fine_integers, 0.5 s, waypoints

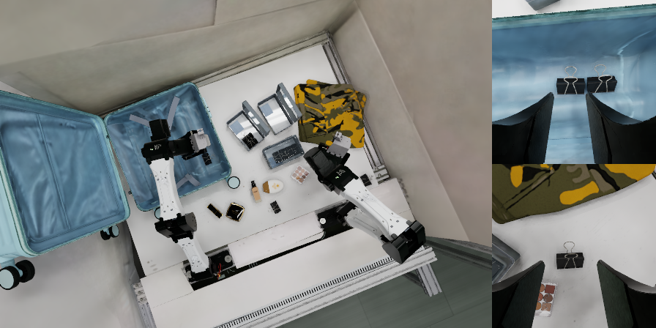R 248 -309 104, 39 -52 -76, -70 -70 12, 66. L 486 154 116, 1 -68 -74, -99 7 -8, 39. Camera 278 28 1061, 7 -3 -100, -36 -93 0
24772,-30890,10439,24650,-9609,8275,6556,48612,15435,11563,17163,-18884,7474,3922

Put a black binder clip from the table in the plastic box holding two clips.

24181,-31233,3926,24837,-9469,8274,6615,48611,15443,11553,17171,-18883,7454,4006
